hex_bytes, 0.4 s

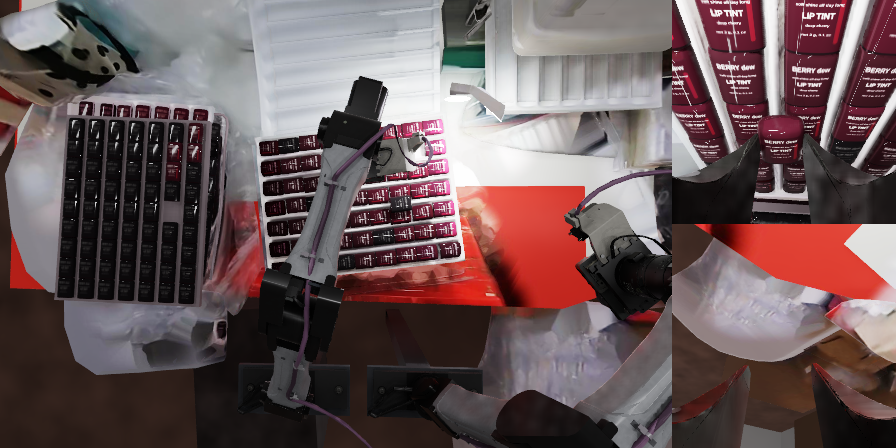R 402 695 -79, -1 100 -1, 79 2 61, 46. L -49 805 136, -1 100 0, 12 1 -99, 30. Camera 939, -6 100 4, 100 6 0

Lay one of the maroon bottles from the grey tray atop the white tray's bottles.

8008008008008008007948068047FB7F4801800797
